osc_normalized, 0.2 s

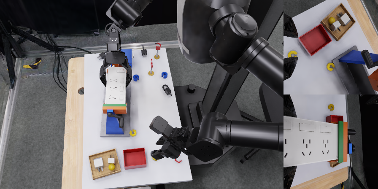R 363 63 217, 8 68 -73, 99 -10 1, 86. L 222 356 191, 41 -28 -87, -57 -82 0, 37. Camera 312 724 1192, -5 -53 -85, -99 10 0

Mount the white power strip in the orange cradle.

[0.002, 0.000, -0.012, 0.032, -0.006, 0.004, -0.55, 0.000, 0.000, 0.000, 0.000, 0.000, 0.000, 0.18]
